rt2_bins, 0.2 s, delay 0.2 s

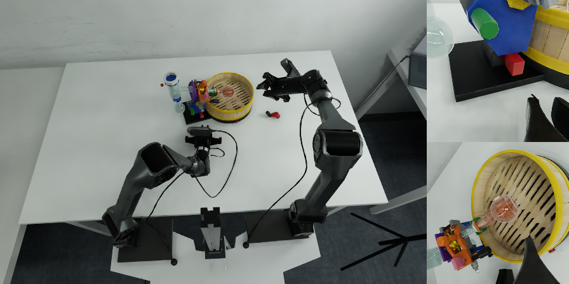R 459 -219 176, 48 53 -70, -29 -66 -70, 35. L 386 13 34, 94 -11 -33, -11 -99 1, 15. Camera -144 -4 924, 46 -1 -89, -6 -100 -1

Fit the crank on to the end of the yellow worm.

0 127 115 126 131 143 105 165 128 128 128 128 128 128 214
